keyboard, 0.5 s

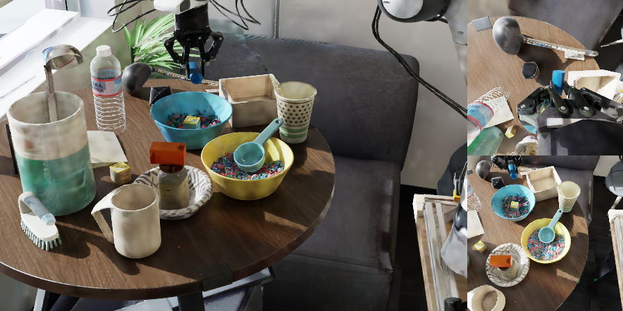R -85 637 1380, 3 100 3, 98 -3 20, 29. Camera 730, 0 53 85, 100 0 0

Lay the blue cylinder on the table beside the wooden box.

> d1 f35 s5 x29
